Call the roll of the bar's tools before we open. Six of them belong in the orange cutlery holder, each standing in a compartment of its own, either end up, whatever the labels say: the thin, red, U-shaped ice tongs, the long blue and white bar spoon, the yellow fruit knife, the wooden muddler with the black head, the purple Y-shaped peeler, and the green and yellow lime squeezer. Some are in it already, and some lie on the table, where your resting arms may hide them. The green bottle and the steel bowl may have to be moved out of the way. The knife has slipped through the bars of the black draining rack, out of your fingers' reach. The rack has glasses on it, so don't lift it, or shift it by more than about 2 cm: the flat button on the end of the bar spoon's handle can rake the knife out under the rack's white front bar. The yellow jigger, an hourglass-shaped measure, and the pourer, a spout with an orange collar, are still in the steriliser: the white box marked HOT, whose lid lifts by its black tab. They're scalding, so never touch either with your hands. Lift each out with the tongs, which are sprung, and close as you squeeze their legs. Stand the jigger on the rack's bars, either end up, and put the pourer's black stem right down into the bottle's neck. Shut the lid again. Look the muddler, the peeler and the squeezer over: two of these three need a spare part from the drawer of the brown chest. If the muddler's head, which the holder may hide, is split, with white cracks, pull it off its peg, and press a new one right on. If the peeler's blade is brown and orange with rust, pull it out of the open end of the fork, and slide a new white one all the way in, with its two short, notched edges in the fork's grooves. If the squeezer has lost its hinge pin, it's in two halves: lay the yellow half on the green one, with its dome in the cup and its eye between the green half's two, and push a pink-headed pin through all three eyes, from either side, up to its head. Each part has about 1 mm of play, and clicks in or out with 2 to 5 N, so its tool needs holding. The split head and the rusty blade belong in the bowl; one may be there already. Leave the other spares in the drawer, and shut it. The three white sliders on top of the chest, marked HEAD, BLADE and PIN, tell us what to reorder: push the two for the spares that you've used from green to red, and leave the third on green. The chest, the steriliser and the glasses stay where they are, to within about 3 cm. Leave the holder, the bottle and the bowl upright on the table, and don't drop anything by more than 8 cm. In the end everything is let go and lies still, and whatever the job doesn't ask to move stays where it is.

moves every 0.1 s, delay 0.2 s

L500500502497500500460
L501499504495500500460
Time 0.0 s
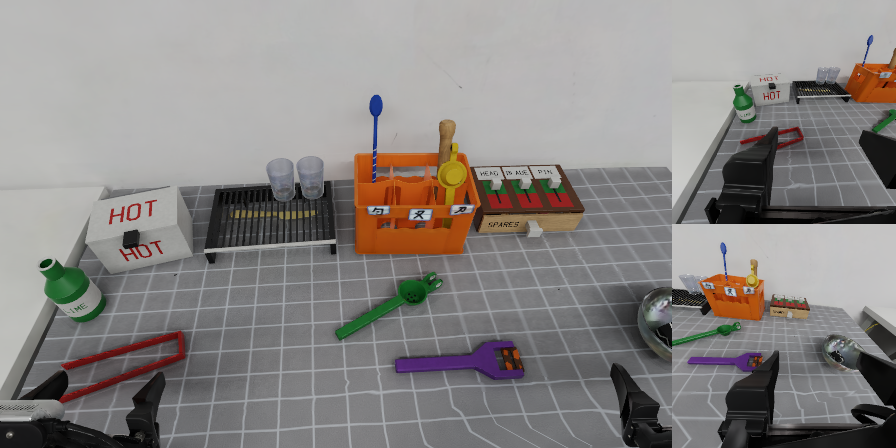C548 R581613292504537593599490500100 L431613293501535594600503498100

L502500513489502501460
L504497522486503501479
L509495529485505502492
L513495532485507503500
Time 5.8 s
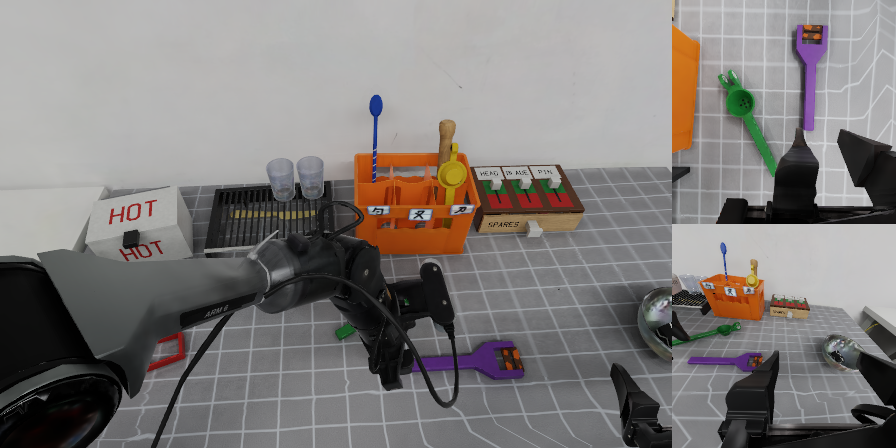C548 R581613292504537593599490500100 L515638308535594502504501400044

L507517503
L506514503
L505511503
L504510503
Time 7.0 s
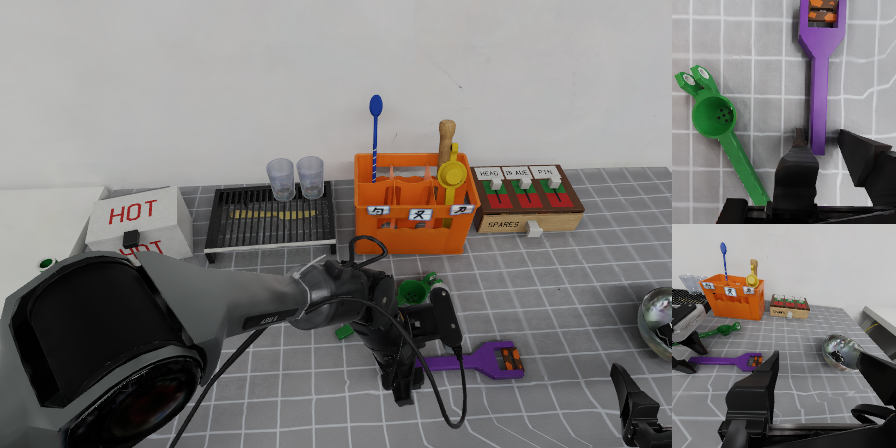C548 R581613292504537593599490500100 L520651307534594502504500400044

L501501503
L501501503
L501501503
L500501502
hold
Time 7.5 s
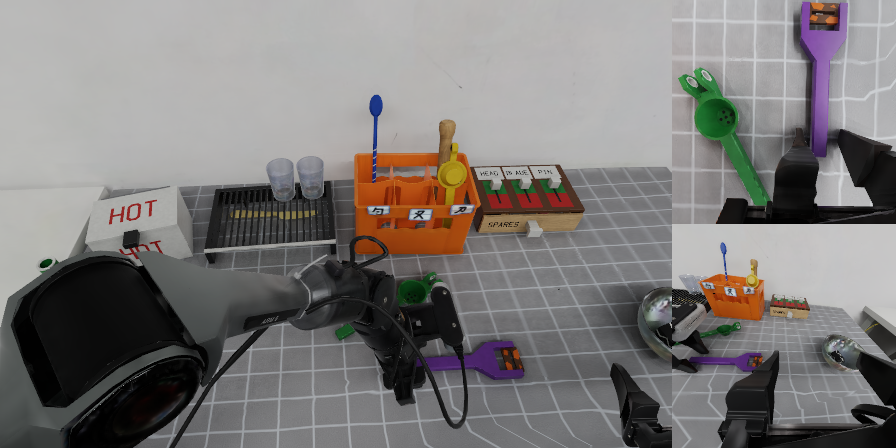C548 R581613292504537593599490500100 L520651308535594502504501400044

hold
hold
L499501500500499500460
L499501500500499500460
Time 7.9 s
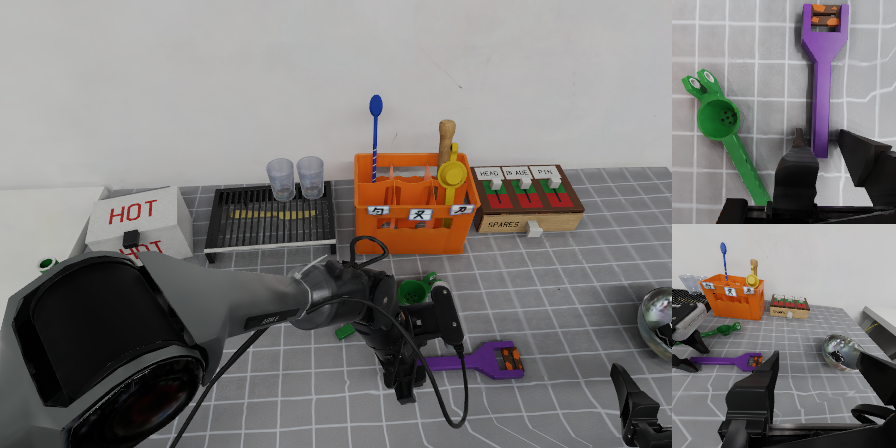C548 R581613292504537593599490500100 L520651308535593503504502400044

L499501500500500500472
L498501498499500500484
L498501498499500500484
L499501498499500500484
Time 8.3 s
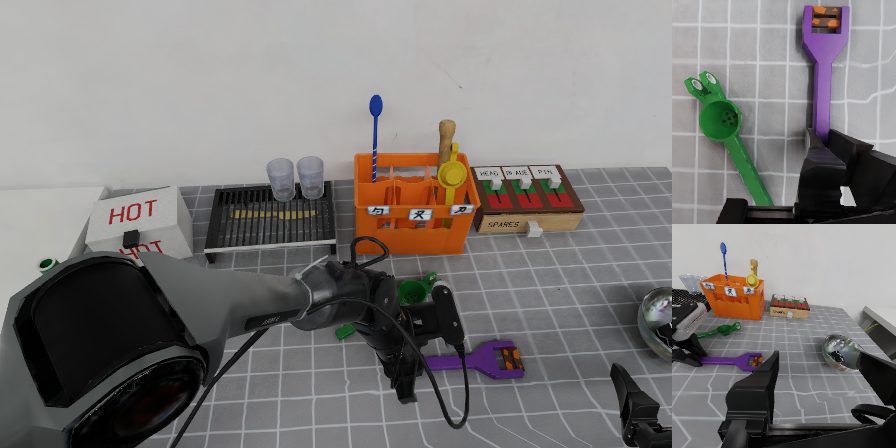C548 R581613292504537593599490500100 L521651308536593504504502400018

L499501498
L499500498
L499501498
L499501498
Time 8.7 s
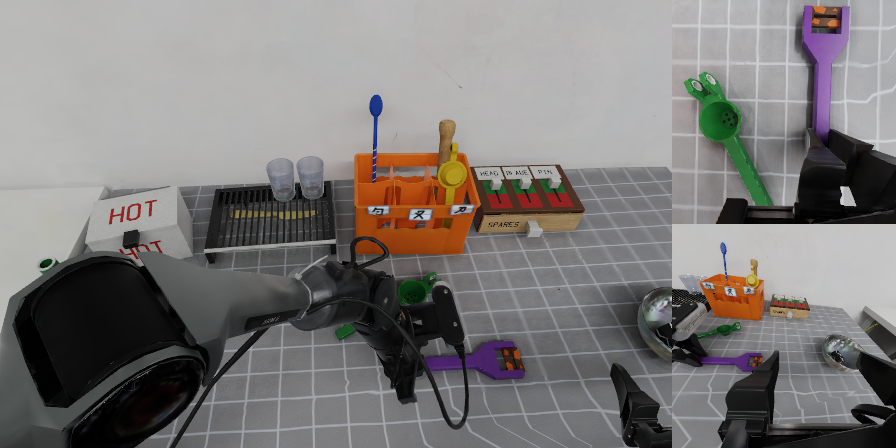C548 R581613292504537593599490500100 L521651308536593504504502400018

L499500498
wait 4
R501499502498500501460 L498494499
R501498503496501501460 L498487500
R501498512491501502460 L497474506502499500490
R501495521488501502460 L497462514505498499490
R497492527486499502470 L494461529512496497490
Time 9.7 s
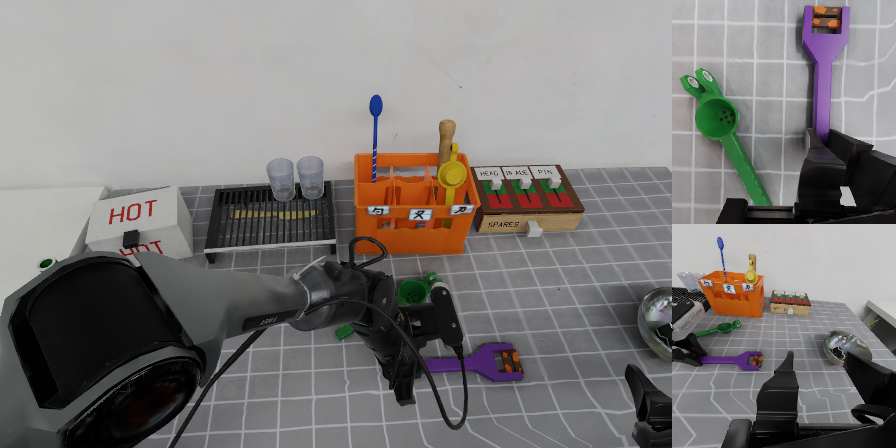C548 R581614292503543590600492500060 L520650307535594502504501400018

R494491528486497503487 L493463542517495495490
R493493522490497502500 L496471540516496495490
R489494520490495503500 L494473541517496495490
R486495520488493503500 L492473543519496495490
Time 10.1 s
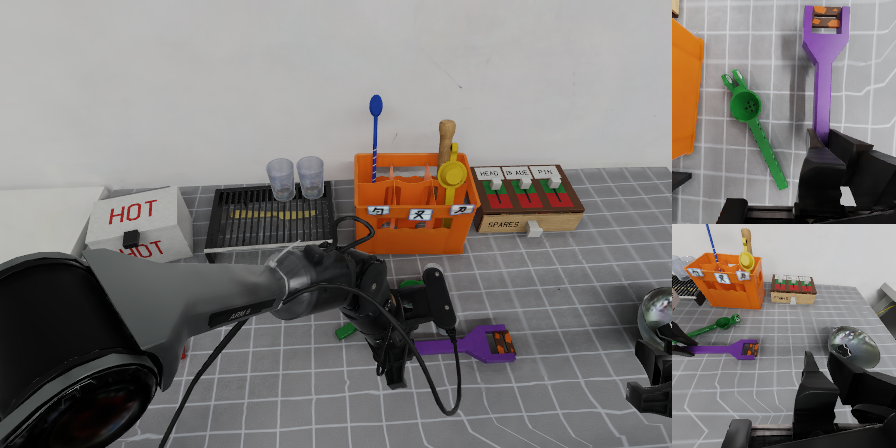C548 R580613299501558581600496501024 L516642313534593510506508401018

R486495518489493503500 L493474540518496495490
R482495515489491503500 L492470543519496494490
R479495514489489504500 L491466544521496493490
R482495512490490503500 L493467539519497494490
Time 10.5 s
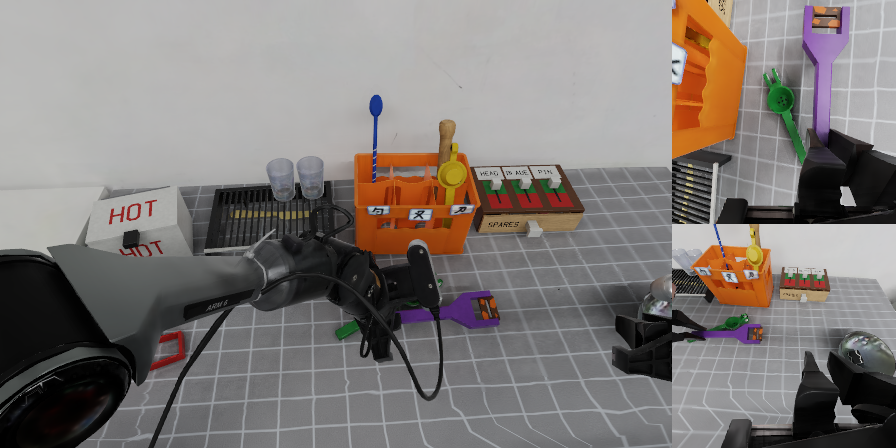C548 R576611305494567574600500508024 L512639323536590524509522403018

R478495511490488503500 L492464540520497493490
R474495511489487504500 L491461540521497493490
R477496509491489504500 L493463535519498493490
R471494509492486505500 L493459533520499493490
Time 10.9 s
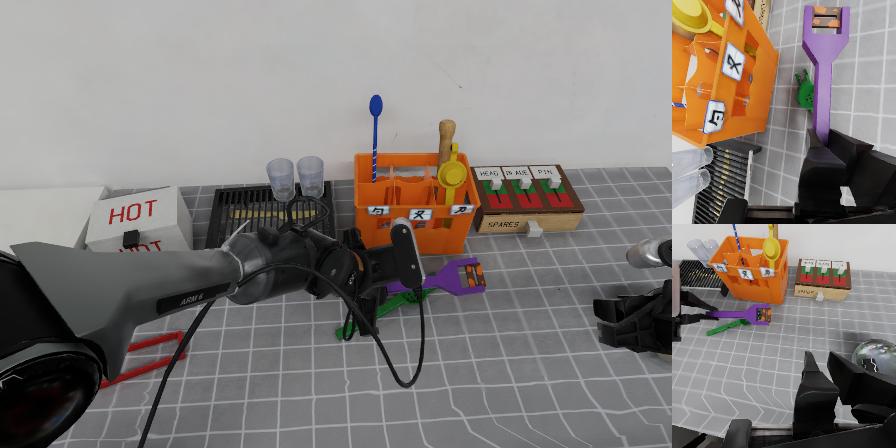C548 R570609309484575564598506518024 L508633333538584539513537408018

R465492509492483506500 L492456532521500493490
R459489510493480508500 L489453529523502492490
R457488510494479509500 L488450527525504491490
R456486509495479510500 L486453521525506489490
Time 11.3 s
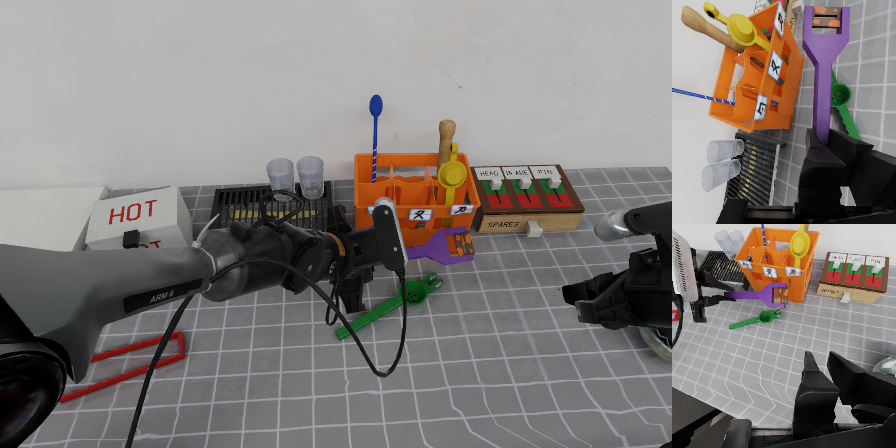C548 R561607313470579553594514532024 L504626341541575553515551416018

R456485508496479510500 L486455517525508487490
R456483507497478510500 L487461508524512486490
R457483506498478511500 L489465500523514486490
R459482504499479511500 L490470495520514487490
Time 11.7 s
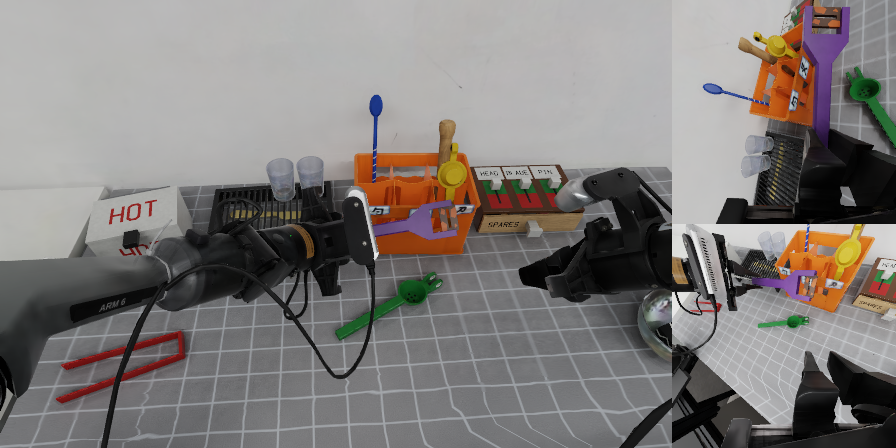C548 R548602317451577540583526550024 L498618346548558566515568428018

R463483503500481511500 L492473493518513488490
R470486501500485509500 L495476493516511490490
R475488500500487507500 L497478492514510491490
R479490500500489506500 L498481493512509492490
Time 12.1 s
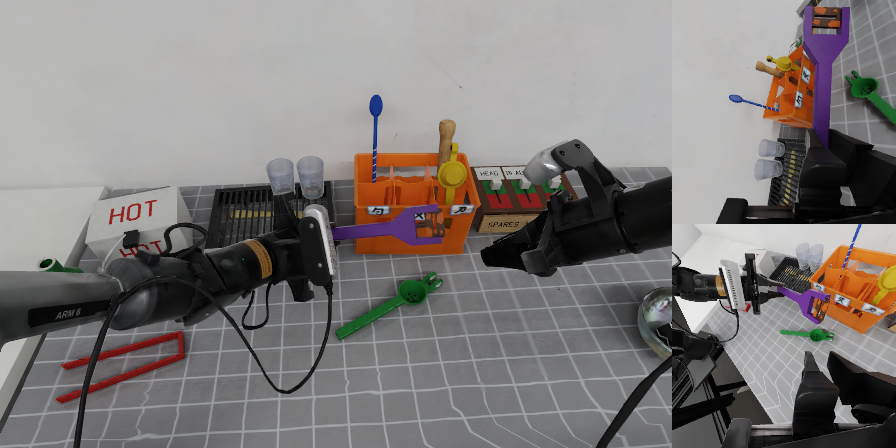C548 R536596319436571529568535565024 L492615344562542566514577438018

R482491500501490506500 L499484494510509493490
R485492499501491505500 L500486495509508494490
R487493499501492505500 L500487496508507495490
R489494499500494504500 L501488498506505495490
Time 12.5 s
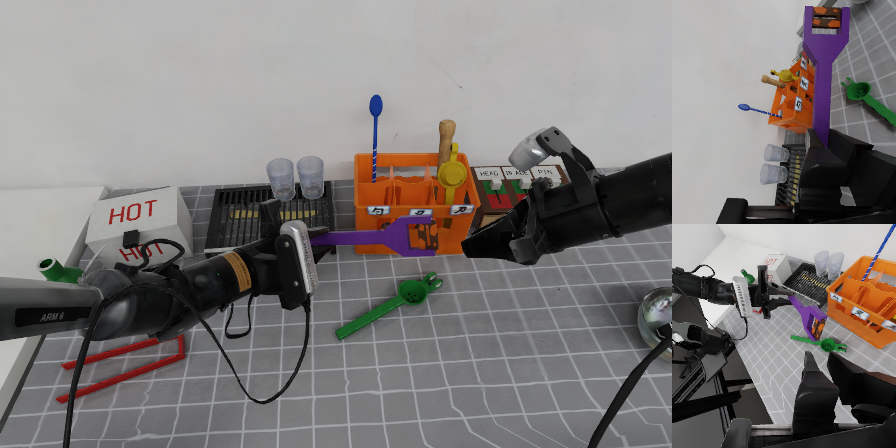C548 R530593320429567522558538571024 L490613341570533564513582444018

R489495499500494503500 L501488497505505495490
R489495499500494503500 L502488496505505495490
R489494499501494504500 L502489494505505494490
R491495498501495503500 L503488496504504495490
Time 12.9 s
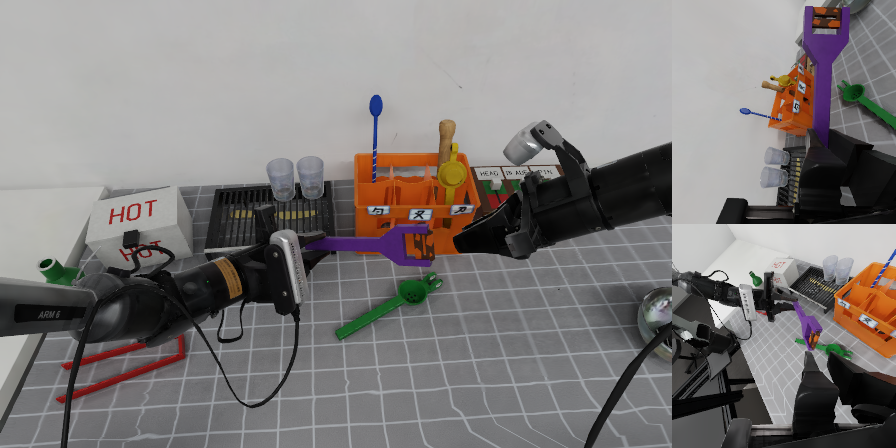C548 R528592320426564519554540574024 L489613339573530561512583445018

R493497498500496502500 L503488499504503496490
R495498498500497502500 L503487502503502496490
R496499498500497502500 L503487503503501496490
R496499498 L503487503503501496490
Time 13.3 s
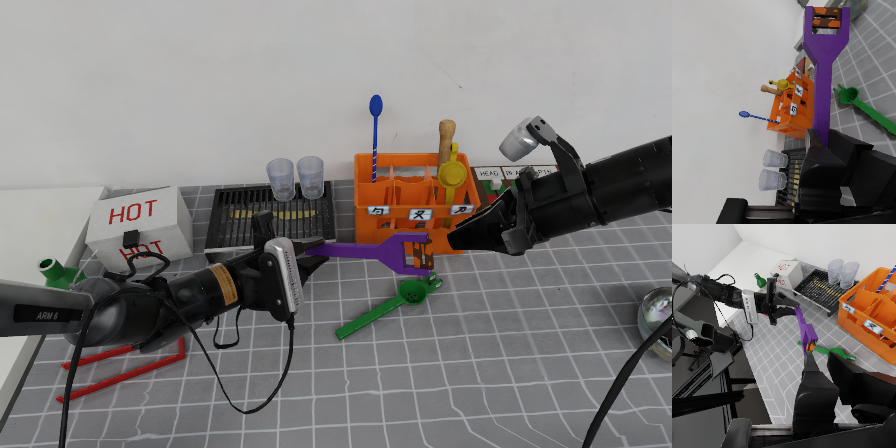C548 R526591320424563518551540576024 L489614337576528559512583446018

R497499497 L503487503503501496490
R498499498 L502489503503501497490
L501491503502501498490
L501493503
